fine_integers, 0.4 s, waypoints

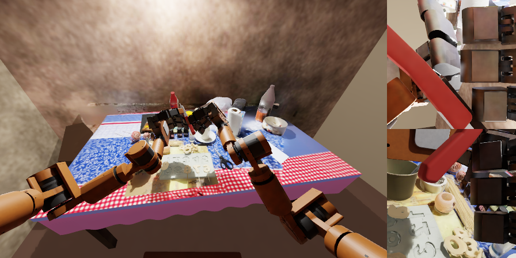R 628 12 291, -14 85 -51, -62 32 71, 34, tips -134 -56 128, -134 -95 129, -111 -122 126, -88 -147 112. L 668 47 327, -4 -93 36, 69 -28 -67, 16, tips -133 66 123, -122 94 116, -89 111 114, -65 134 105. Base. Camera 82 -1 637, 82 0 -57, 0 -100 1
62846,1240,29077,-9434,23747,14271,3418,-13377,-5602,12808,-13357,-9488,12892,-11108,-12216,12572,-8833,-14683,11240,66780,4740,32682,5925,13848,-20475,1594,-13336,6575,12324,-12219,9362,11597,-8945,11059,11381,-6522,13403,10531,0,0,0

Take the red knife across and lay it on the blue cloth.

62927,-158,30054,-9318,23817,14286,4186,-13345,-5445,12968,-14196,-10172,13047,-11916,-12937,12783,-9589,-15406,11442,66780,4741,32682,5810,13788,-20398,1472,-13340,6568,12329,-12270,9421,11661,-8881,11007,11434,-6463,13336,10508,-6,8,4
